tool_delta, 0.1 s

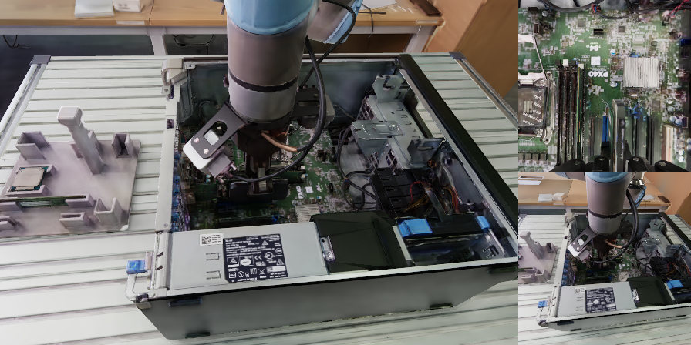R 19 411 304, 0 100 1, 13 1 -99, 14. Camera 493, 5 78 63, 100 -7 0

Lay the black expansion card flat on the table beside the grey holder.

R501502494499500500486
